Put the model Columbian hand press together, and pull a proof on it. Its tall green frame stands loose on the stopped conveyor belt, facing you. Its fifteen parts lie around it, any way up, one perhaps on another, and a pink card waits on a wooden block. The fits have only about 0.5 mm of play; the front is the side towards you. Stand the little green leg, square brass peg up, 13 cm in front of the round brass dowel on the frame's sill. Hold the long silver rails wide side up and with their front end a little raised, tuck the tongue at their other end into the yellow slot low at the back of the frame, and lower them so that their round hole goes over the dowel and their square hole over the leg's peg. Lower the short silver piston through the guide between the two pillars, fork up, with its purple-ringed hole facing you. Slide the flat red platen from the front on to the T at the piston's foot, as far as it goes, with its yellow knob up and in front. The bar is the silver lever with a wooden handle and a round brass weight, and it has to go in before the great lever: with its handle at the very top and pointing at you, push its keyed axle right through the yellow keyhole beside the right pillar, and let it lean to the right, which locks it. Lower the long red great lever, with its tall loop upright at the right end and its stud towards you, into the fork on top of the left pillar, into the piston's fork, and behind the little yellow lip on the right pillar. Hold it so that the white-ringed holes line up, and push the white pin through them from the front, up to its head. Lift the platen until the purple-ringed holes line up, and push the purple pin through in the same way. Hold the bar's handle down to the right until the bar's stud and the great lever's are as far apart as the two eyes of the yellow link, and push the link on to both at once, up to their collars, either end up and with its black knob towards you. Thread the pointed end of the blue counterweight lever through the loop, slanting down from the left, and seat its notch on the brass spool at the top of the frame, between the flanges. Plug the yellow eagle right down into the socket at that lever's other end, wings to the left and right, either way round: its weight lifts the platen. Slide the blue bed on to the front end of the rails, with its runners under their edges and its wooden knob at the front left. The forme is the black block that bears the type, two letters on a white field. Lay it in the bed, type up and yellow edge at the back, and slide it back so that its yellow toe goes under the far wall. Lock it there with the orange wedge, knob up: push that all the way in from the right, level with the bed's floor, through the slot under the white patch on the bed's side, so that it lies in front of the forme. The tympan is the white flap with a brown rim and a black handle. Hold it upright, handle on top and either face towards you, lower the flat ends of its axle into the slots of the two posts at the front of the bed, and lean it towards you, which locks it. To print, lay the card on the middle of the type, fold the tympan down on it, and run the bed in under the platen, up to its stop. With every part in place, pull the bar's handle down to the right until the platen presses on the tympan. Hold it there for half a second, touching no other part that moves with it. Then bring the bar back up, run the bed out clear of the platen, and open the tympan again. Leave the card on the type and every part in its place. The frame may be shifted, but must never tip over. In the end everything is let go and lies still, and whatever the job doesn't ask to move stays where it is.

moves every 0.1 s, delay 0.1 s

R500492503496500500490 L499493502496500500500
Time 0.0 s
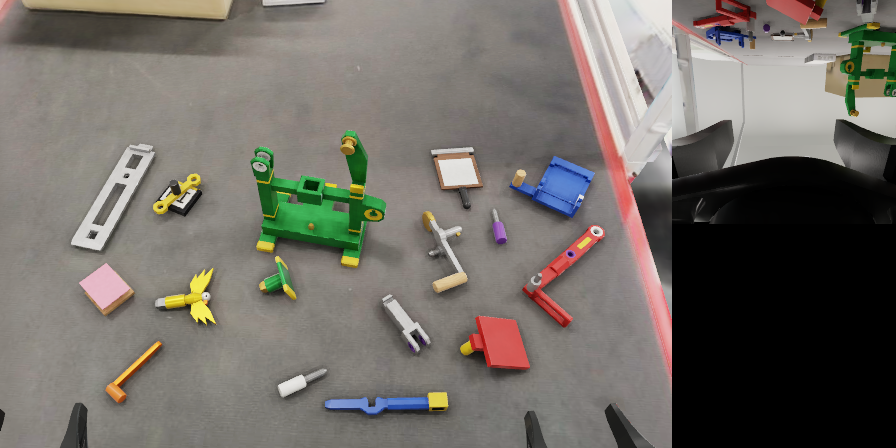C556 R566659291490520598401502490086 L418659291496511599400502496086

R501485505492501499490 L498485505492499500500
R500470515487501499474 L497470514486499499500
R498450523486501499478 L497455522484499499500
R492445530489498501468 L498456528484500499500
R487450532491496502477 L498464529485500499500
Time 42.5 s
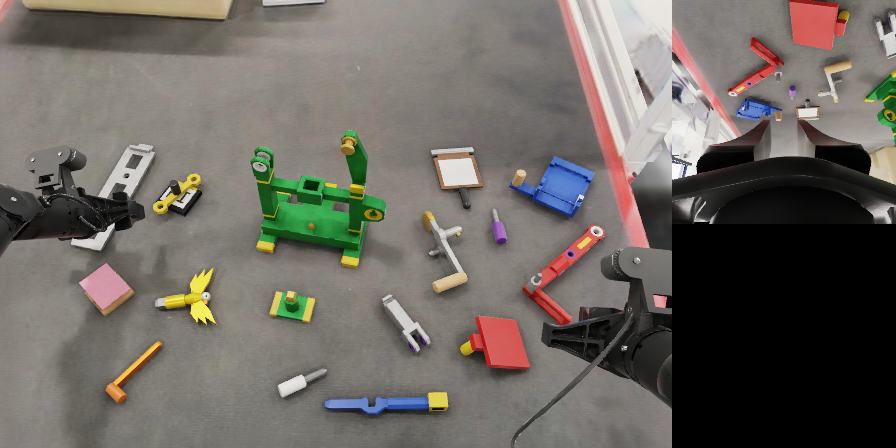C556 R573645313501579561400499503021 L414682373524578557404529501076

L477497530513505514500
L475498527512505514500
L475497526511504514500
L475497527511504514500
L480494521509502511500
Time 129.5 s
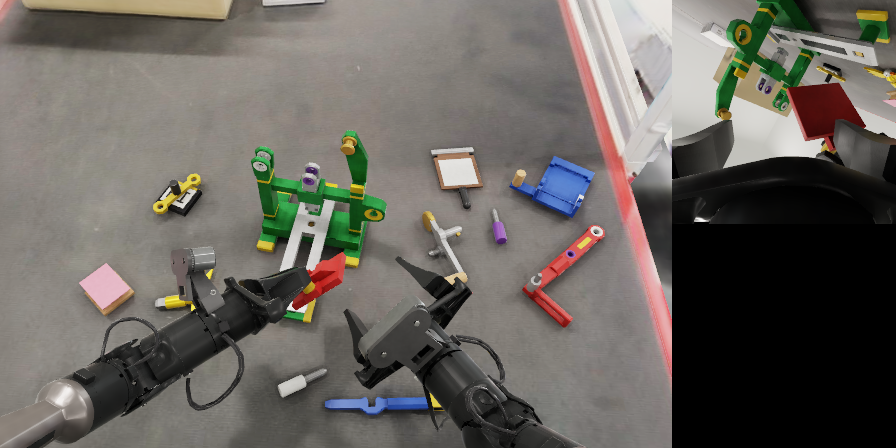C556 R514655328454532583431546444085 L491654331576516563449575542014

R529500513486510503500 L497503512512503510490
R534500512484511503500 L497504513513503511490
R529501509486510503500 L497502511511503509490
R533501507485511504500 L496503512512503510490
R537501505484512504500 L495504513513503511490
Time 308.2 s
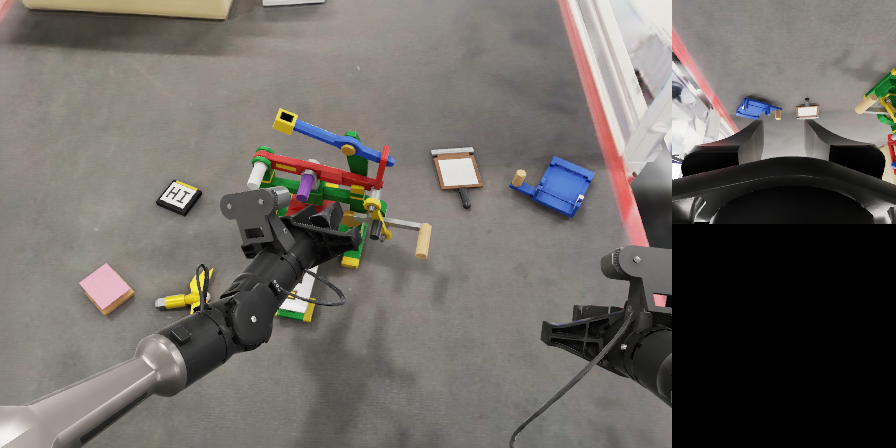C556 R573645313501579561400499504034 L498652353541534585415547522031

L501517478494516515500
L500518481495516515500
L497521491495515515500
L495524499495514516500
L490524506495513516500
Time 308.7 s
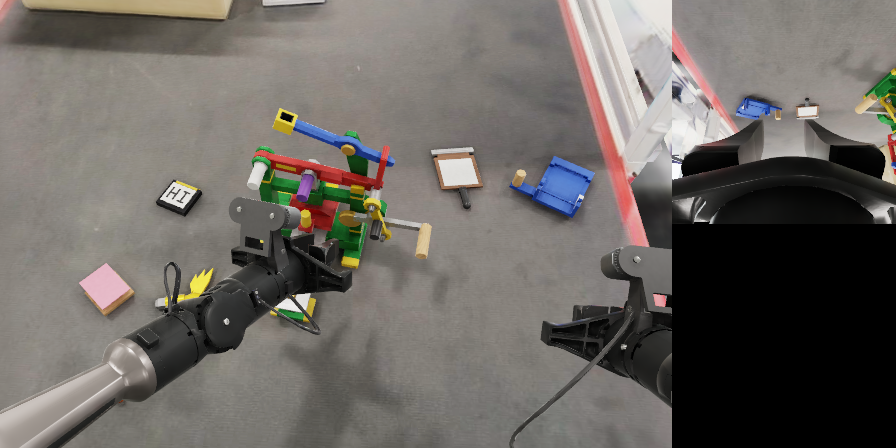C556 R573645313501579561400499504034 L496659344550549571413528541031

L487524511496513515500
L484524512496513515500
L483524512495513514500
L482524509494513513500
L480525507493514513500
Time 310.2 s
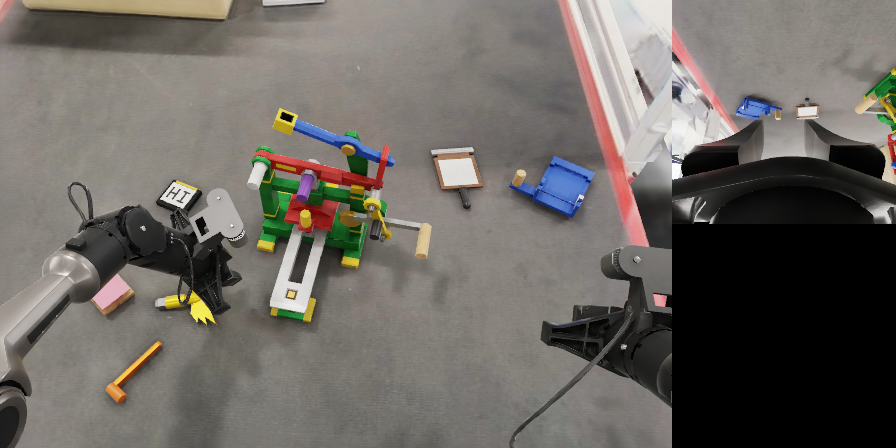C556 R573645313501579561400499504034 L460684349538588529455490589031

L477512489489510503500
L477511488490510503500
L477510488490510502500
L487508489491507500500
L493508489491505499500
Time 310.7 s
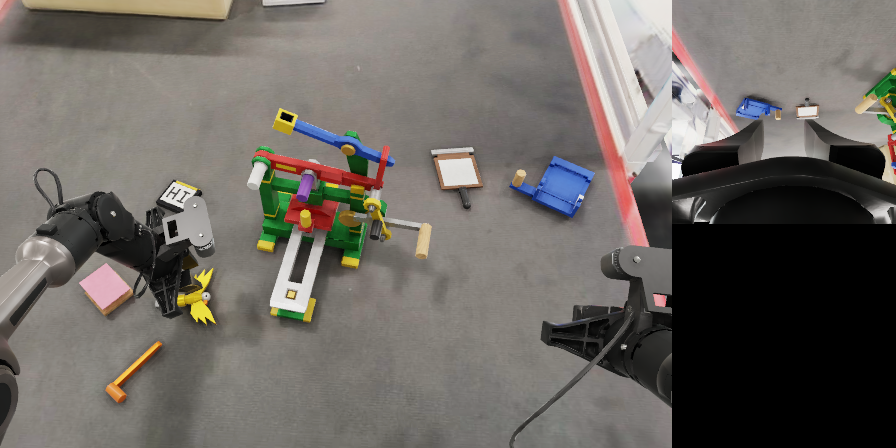C556 R573645313501579561400499504034 L446687348530593519472490595031

L495507488491504498500
L496507488490504498500
L497507488491503497500
L500507488491502496500
L502507488491501496500
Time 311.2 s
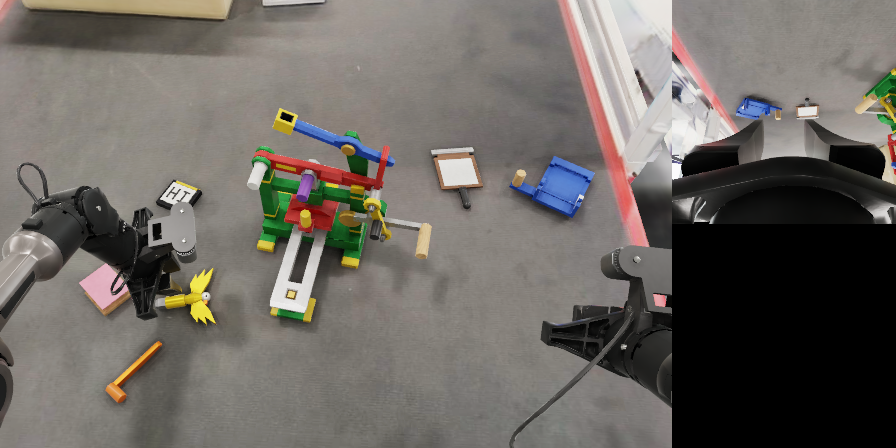C556 R573645313501579561400499504034 L438688347526596514481491598031

L503506488491501496500
L504506488491501496500
L504506488491501496500
L506506489492500495500
L508505490492499494500
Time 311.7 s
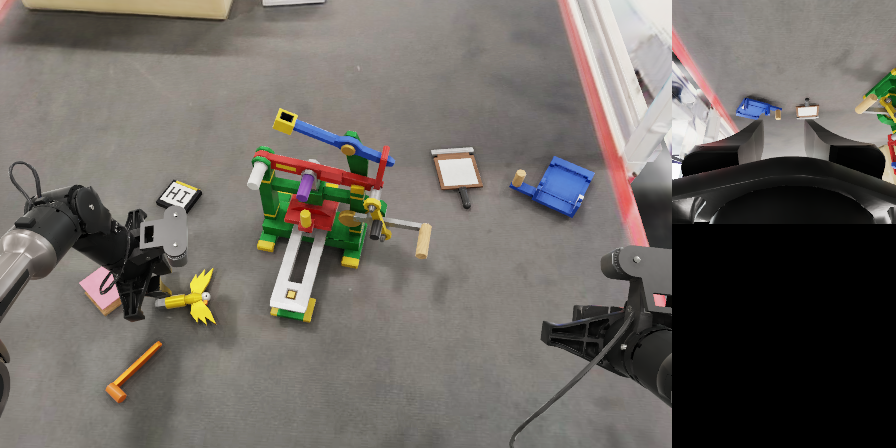C556 R573645313501579561400499504034 L435688346524596512485492599031

L510505491492498494500
L512504491492498494500
L513504491492497494500
L513504490492497494500
L511503492494498494500
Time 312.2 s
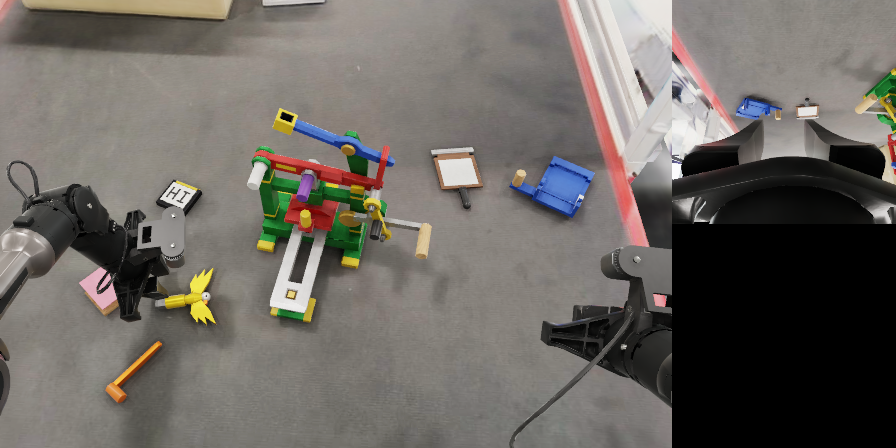C556 R573645313501579561400499504034 L435689345525597508486495599031

L508502495496498496500
L505500497498499497500
L503500498
hold
hold
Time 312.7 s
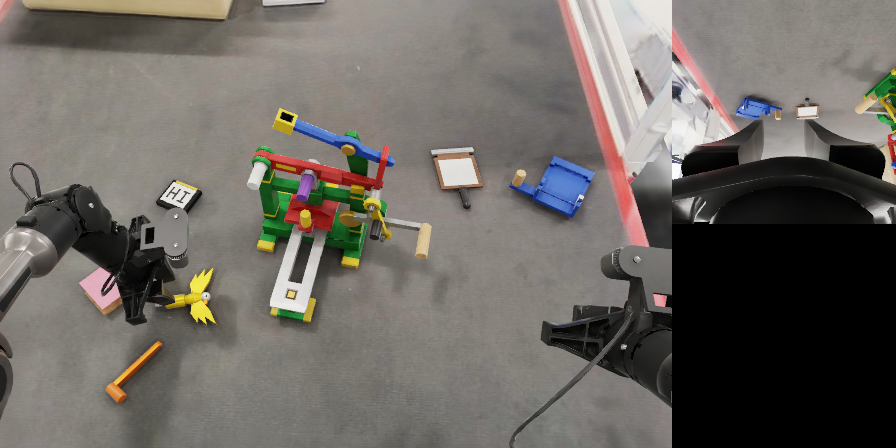C556 R573645313501579561400499504034 L437690344528596506484499599031

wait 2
L504506499
L508512499500500501500
L506511499
L507514500
L505514501
L504514502
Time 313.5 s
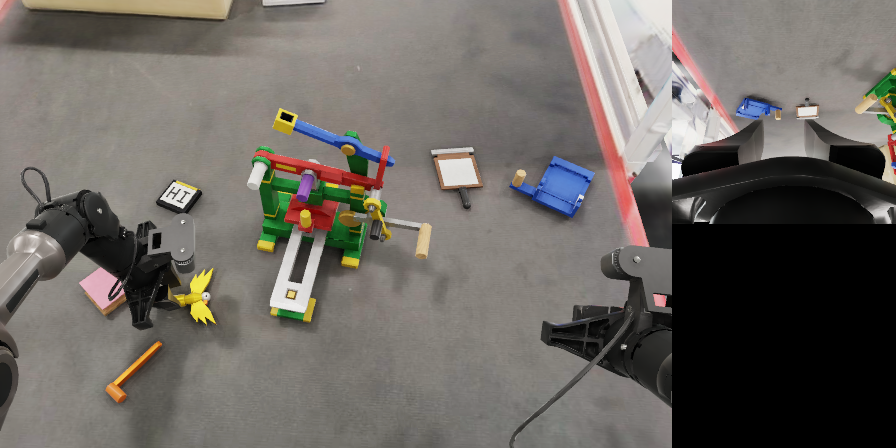C556 R573645313501579561400499504034 L439693342528596504484500599031

L504513501
L503511502
L502511503
L502511504
L501510503
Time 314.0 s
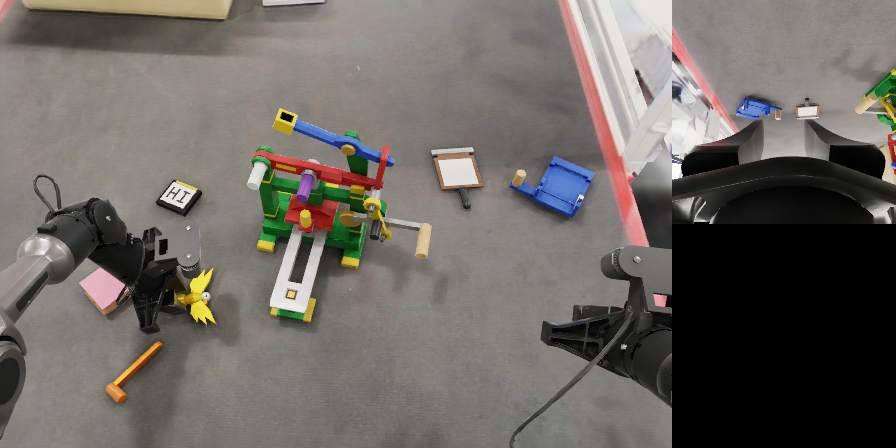C556 R573645313501579561400499504034 L440697343528596504483501599031

L501507502
L501504501
L501503501
L501502501
L501502501
L501502501
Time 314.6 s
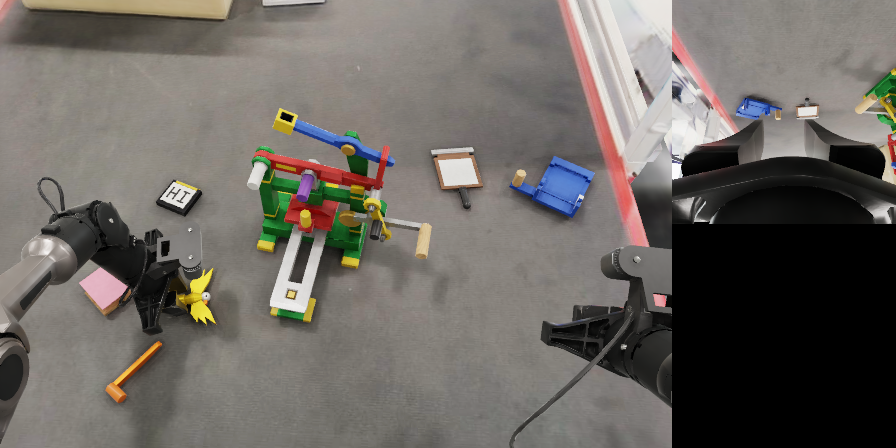C556 R573645313501579561400499504034 L440698343528596504482501598031

L501502501
hold
hold
hold
hold
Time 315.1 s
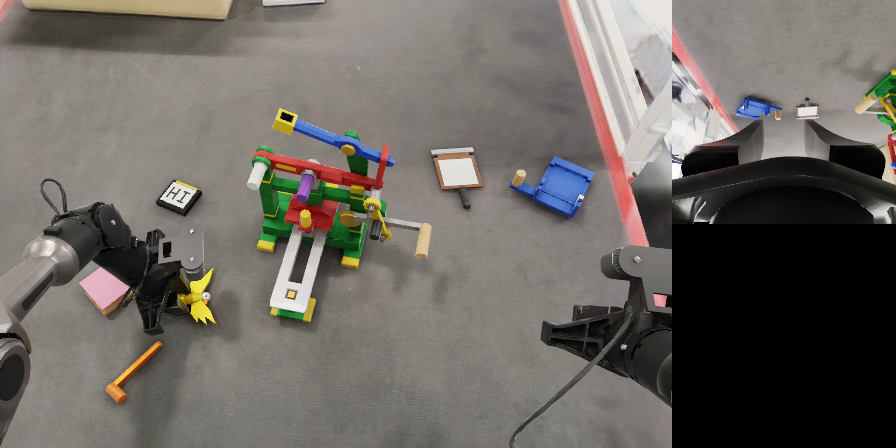C556 R573645313501579561400499504034 L440699343528596505483499599031

L500500500499500500469
L500500500499500500469
L500500500499500500484
L500500500500500500483
L500500501500500500483
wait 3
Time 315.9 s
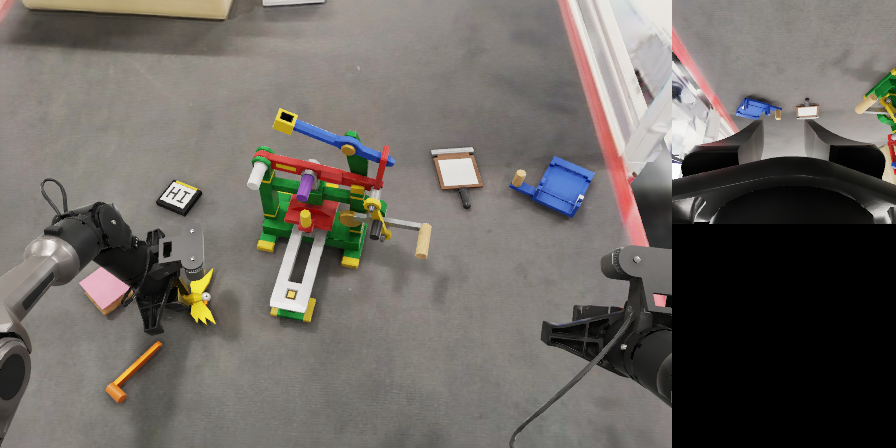C556 R573645313501579561400499504034 L440699344528596505483499599017

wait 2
L499487502502500500490
L499475504503500499490
L504464507505499498490
L508454509508497496490
L510458513510495496490
L512465515512494495490
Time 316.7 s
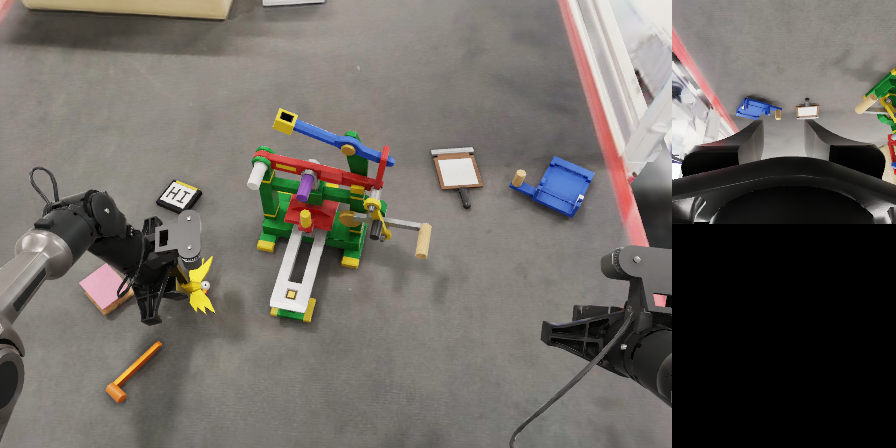C556 R573645313501579561400499504034 L441691346529595509483495598017

L513471517513493494490
L513473519514492494490
L511472519515491494490
L510471519515491494490
L510469520515491494490
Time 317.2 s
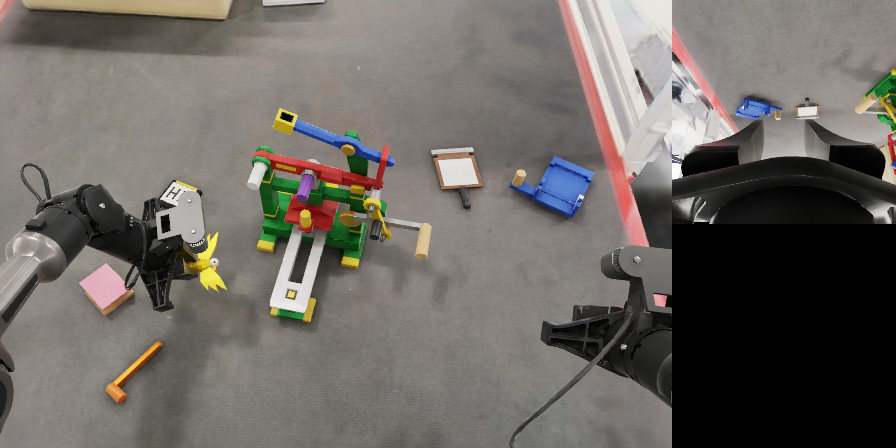C556 R573645313501579561400499504034 L446683350534591523476485596017

L510467521516490493490
L509465520516490493490
L508464520516490493490
L506463520516490493490
L506462520516490493490
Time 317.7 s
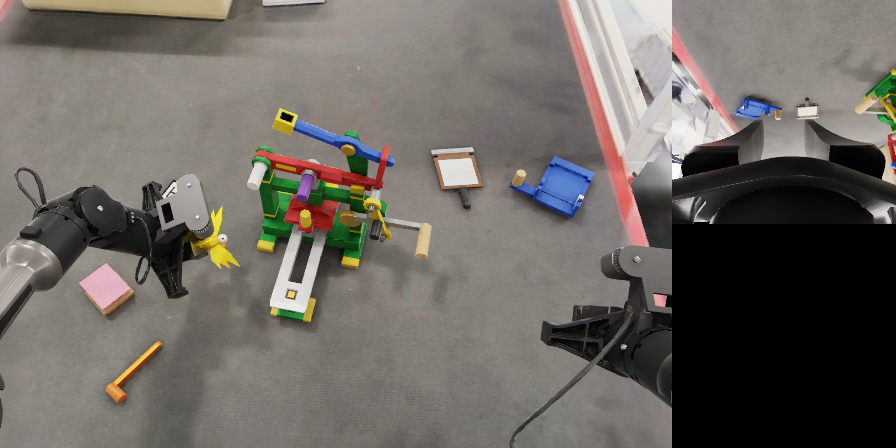C556 R573645313501579561400499504034 L450675355537585538467473591017

L505461519516489493490
L503459519517489493490
L502458518517489492490
L501457519517489492490
L502449521520486491490
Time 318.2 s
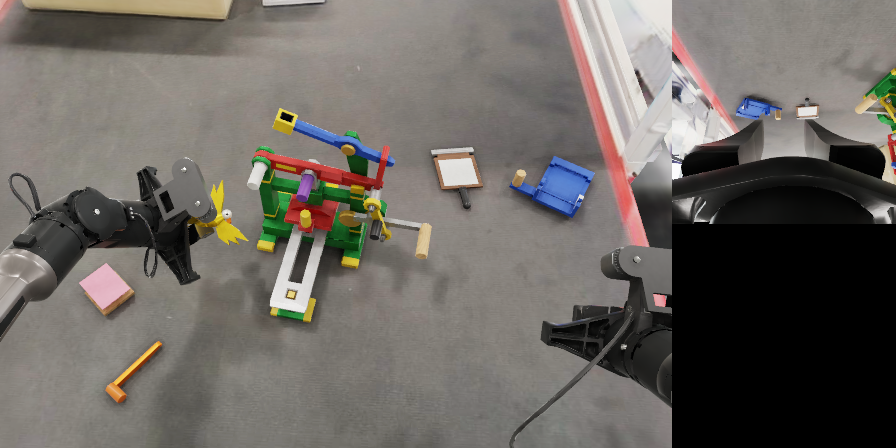C556 R573645313501579561400499504034 L454666359539575554456464582017

L503441523524484490490
L503443522524484490490
L502448521522486491490
L500453519520487493490
L499455518519487494490
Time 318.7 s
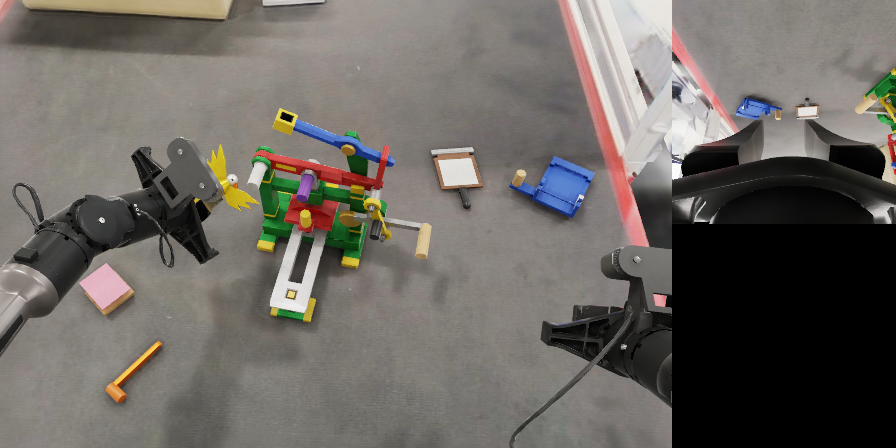C556 R573645313501579561400499504034 L458655364538560570443455569017

L500453517520488494490
L501452516521489494490
L502450516522489495490
L502449515523489495490
L502447513523490494490
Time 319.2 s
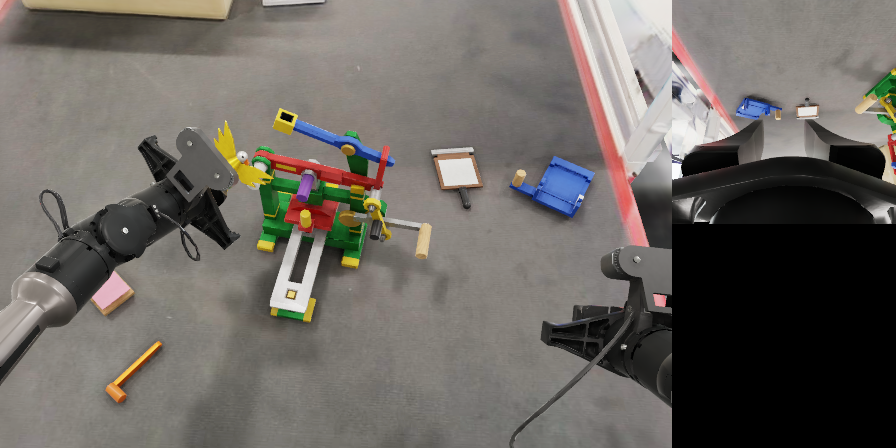C556 R573645313501579561400499504034 L463648368535548581435450557017

L502446510523491493490
L501444509523491493490
L502443507523491492490
L502441505524492492490
L503440503524493491490
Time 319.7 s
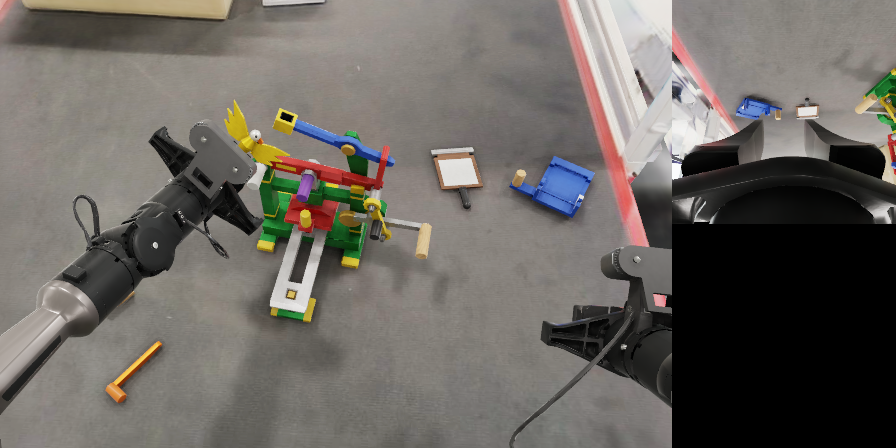C556 R573645313501579561400499504034 L469639370532532589428448545017

L502438501525493490490
L503437499525493491490
L508429493529494488490
L512421488532495485490
L514417488534495482490
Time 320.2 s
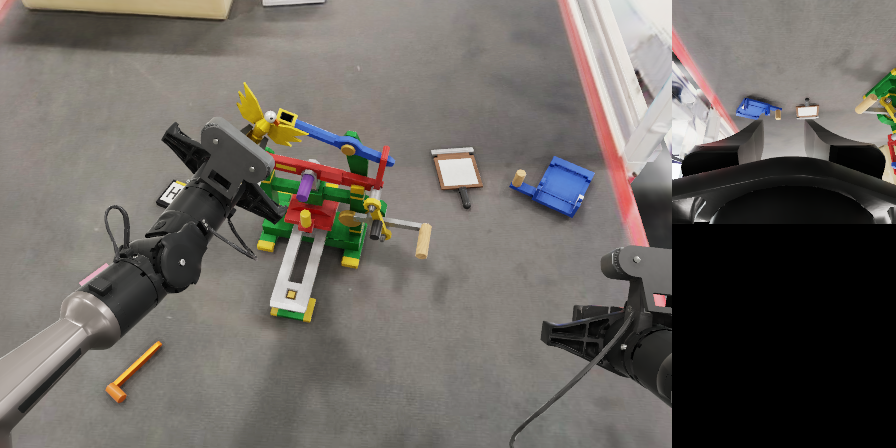C556 R573645313501579561400499504034 L476631369532516594421450535017

L514416488535496482490
L510420493534497482490
L506425497533497483490
L499434503530497486490
L494442506528497488490
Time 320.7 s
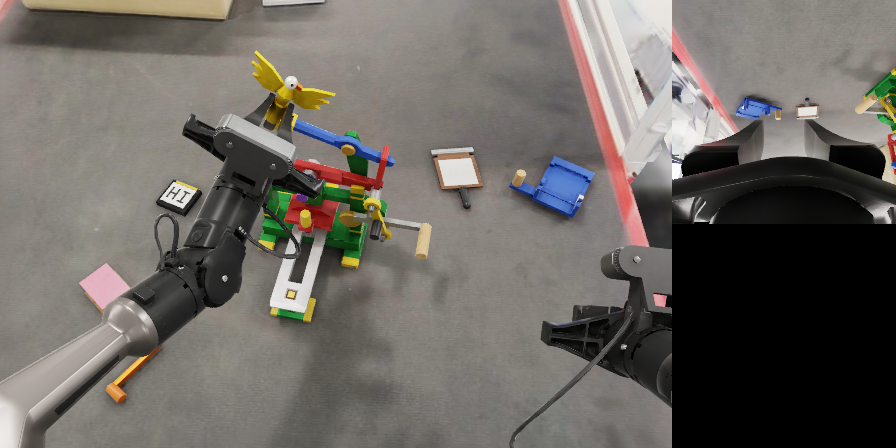C556 R573645313501579561400499504034 L484616369530486595411461522018

L492447505525497490490
L490450499522497492490
L491451496521498493490
L492451494520498494490
L494451493520499494490
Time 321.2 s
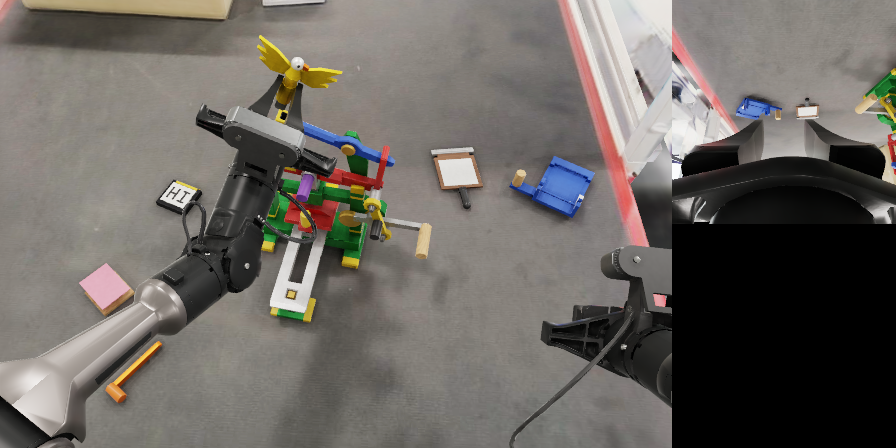C556 R573645313501579561400499504034 L487615375528475593408466518018

L494452493520499493490
L495452493520499493490
L494452492520499493490
L492451489520499494490
L491450486519499495490
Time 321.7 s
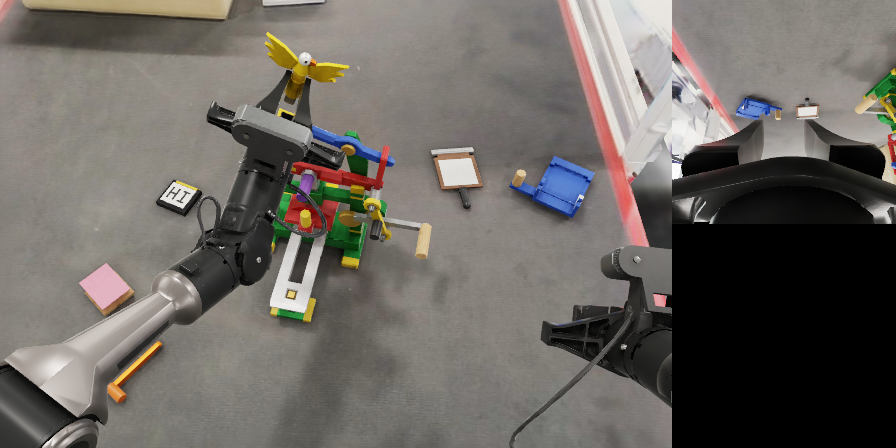C556 R573645313501579561400499504034 L489616378528472592407469519018

L490448485519498496490
L489448484518498496490
L488448484518498496490
L488449484518498496490
L489453486516498496490
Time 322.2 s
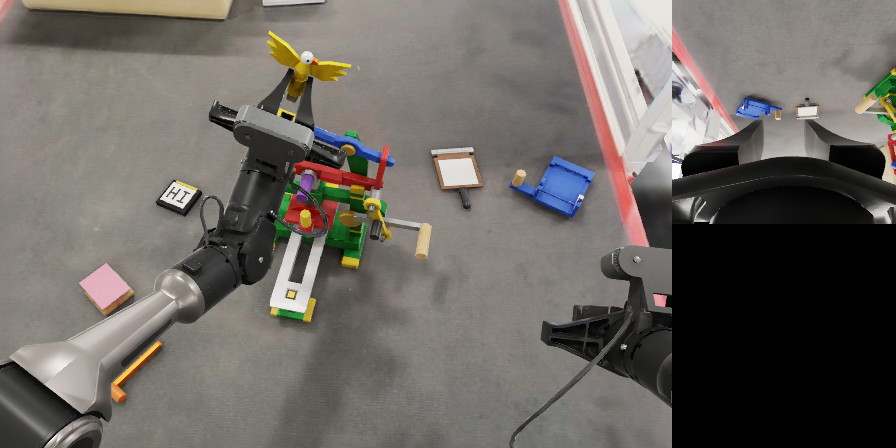C556 R573645313501579561400499504034 L489613378528468590407468518018

L490462488513498496490
L492477492508498497490
L495491496504499498490
hold
L500504501
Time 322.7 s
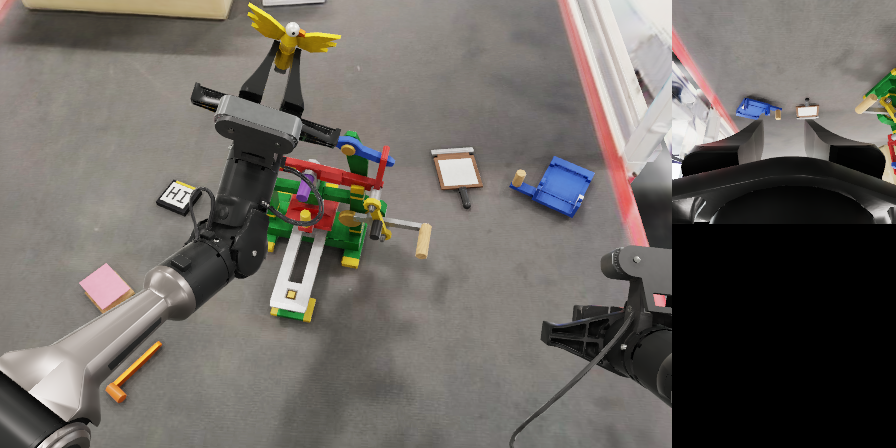C556 R573645313501579561400499504034 L486602375525456586405471512018

L501504501
L501505502
L501504501
L501504501
L501504501
L501504501
L501504501
L501503501
L501502501
hold
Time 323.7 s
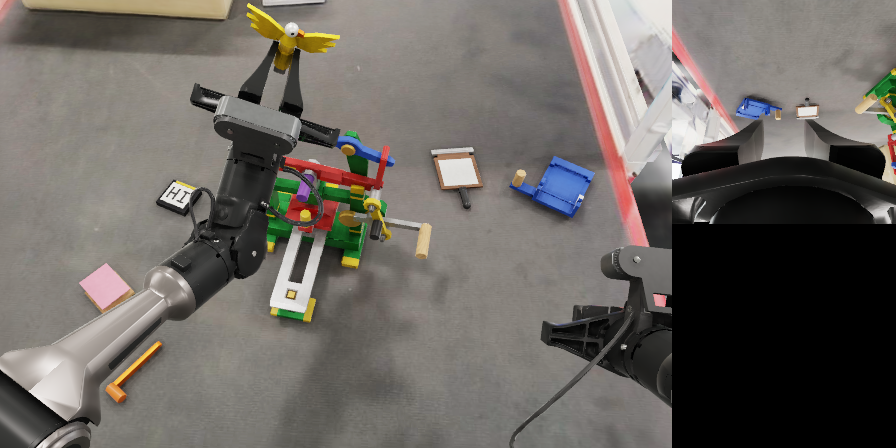C556 R573645313501579561400499504034 L486603375525456586405471512018

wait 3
L503512503496500501490
L506523505492501501490
L508531507490501502490
L509534508489501502490
L509530506490501502490
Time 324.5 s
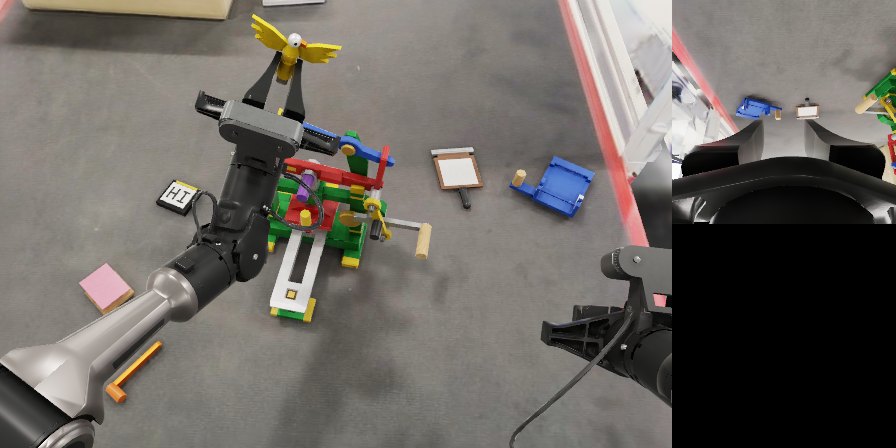C556 R573645313501579561400499504034 L487609377526462589406470514018

L507519503494501502490
L505514501495501502490
L504511501496501501490
L504511501496501501490
L504510501496501501490
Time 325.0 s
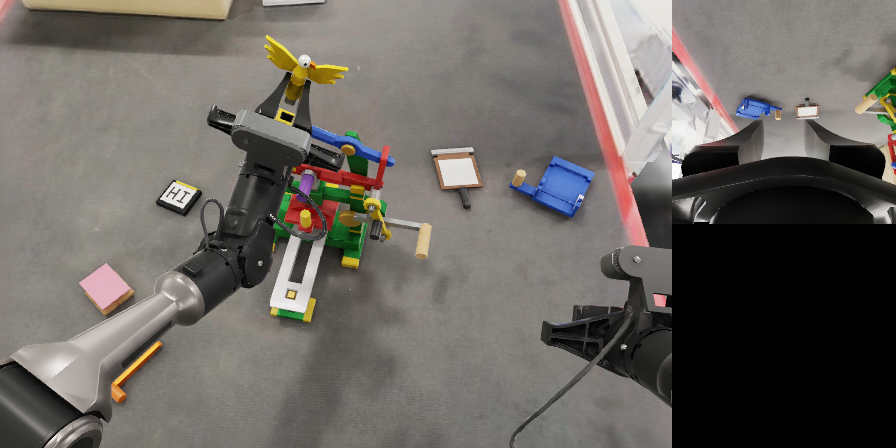C556 R573645313501579561400499504034 L489617378528470591407469518018

L504509501496501501490
L500504501496500500490
L496498501
L496496500
L498494499
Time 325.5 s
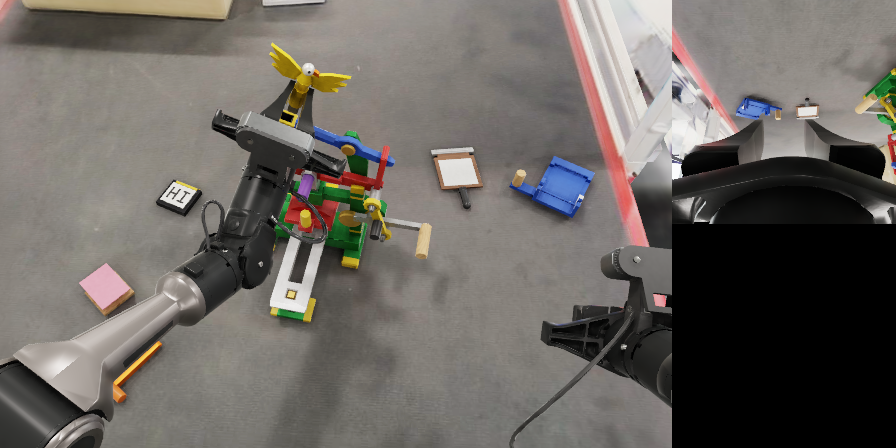C556 R573645313501579561400499504034 L490621379529476593407469521018

L497492498
L497492498
L497492498
L497491498
L497492498
L498494499
L499497500
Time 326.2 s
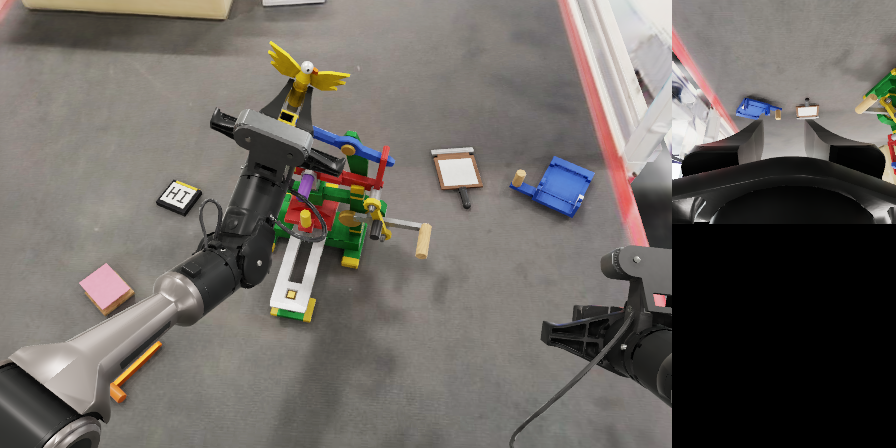C556 R573645313501579561400499504034 L489619378529476593407470521018

hold
hold
L496500502501500500490
L492500503503499500490
L492504502
L494507501502500499490
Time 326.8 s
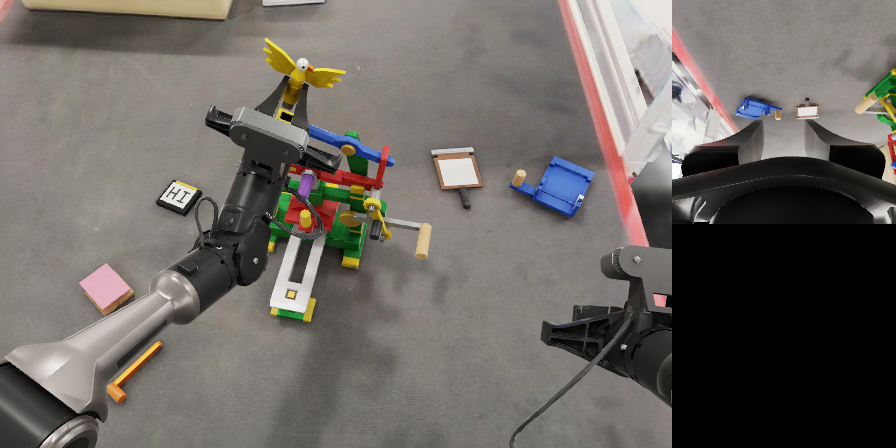C556 R573645313501579561400499504034 L487619379528475593407469519018

L497510500
L500511500
L502512500499501499490
L503513500
L503512500
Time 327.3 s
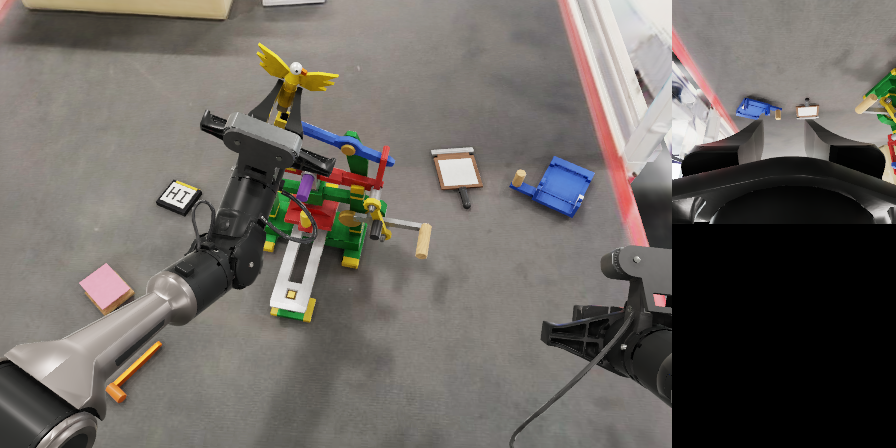C556 R573645313501579561400499504034 L486621379527474593407470519018

L503510500
L503507500
L503505499
L503505499
L503505500
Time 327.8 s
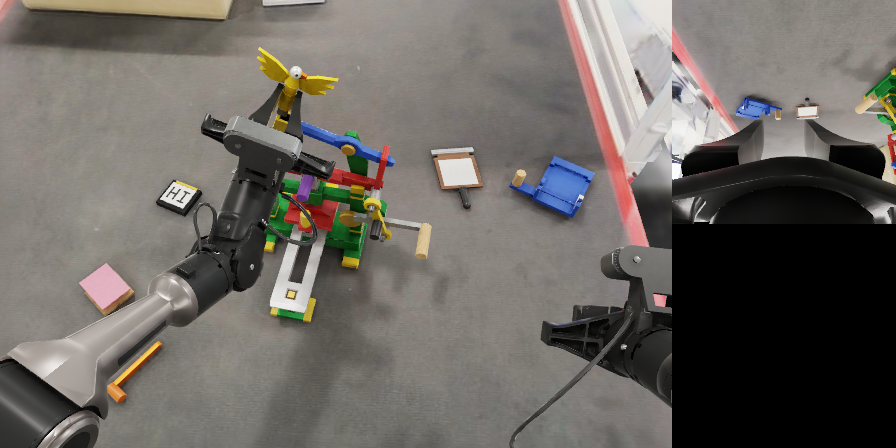C556 R573645313501579561400499504034 L486622379527475593406470519018

L502504500
L501504500
L501503500
L501502500
L501502500
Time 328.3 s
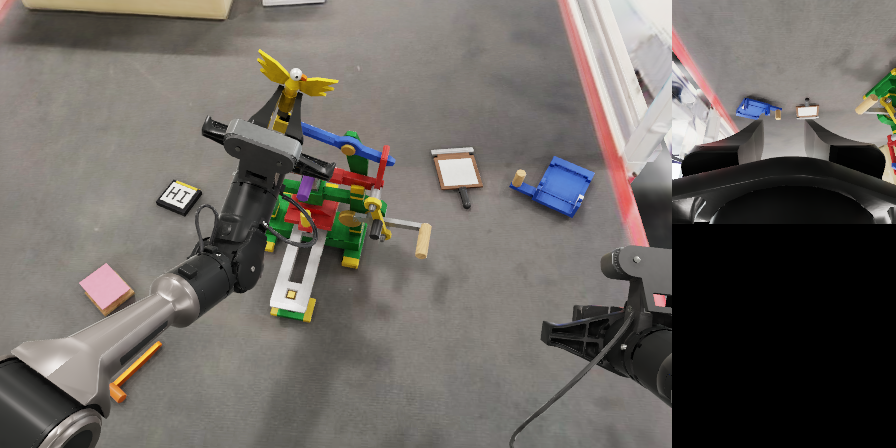C556 R573645313501579561400499504034 L486623379527474593406470519018

L501502500
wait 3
L501504501498500501490
L501506501
L501509501
L501512501
L500509501
L499507500
L498504500500500500490
L499502500
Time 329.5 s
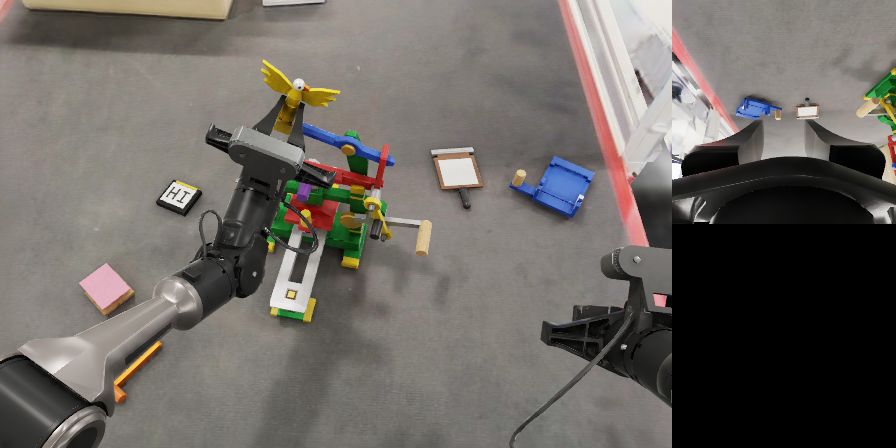C556 R573645313501579561400499504034 L486628379528477593407470520018

L498503500499500496490
L497505500499500494490
L496507501498500492490
L496509501497500490490
L497510500497501489490
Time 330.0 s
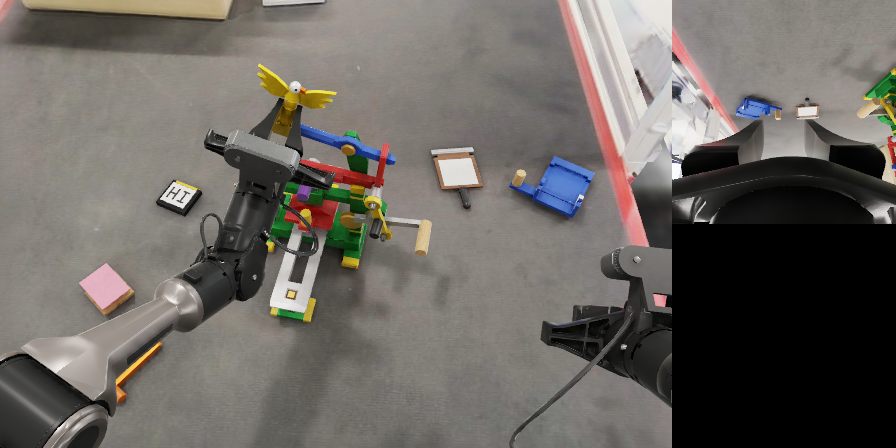C556 R573645313501579561400499504034 L485629379527476593405475521018

L498509500498501491490
L500509499498501491490
L501509499498501491490
L502509499498501491490
L502509499497501491490
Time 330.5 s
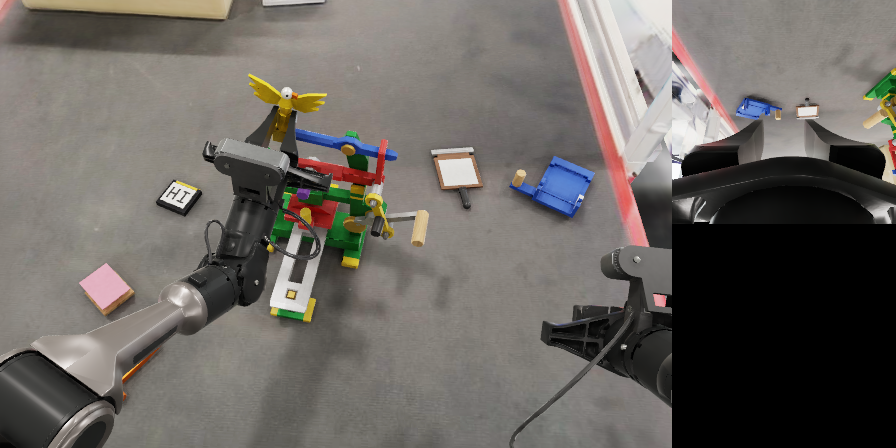C556 R573645313501579561400499504034 L484632379523476594403489521018

L502509499497501490490
L502509499498502491490
L502509498498502491490
L502509498498502491490
L503509498498501492490
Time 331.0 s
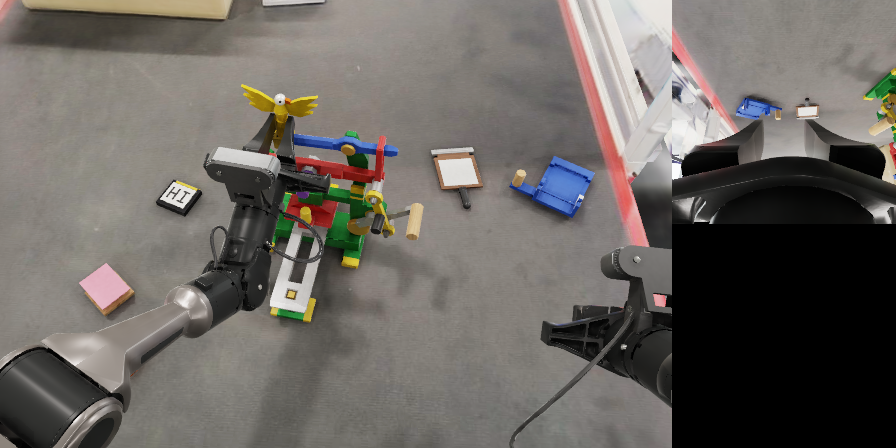C556 R573645313501579561400499504034 L483635380520476595402502521018

L503509499498501491490
L503510499498501491490
L503509499498501492490
L503508499498501491490
L503509499498501490490
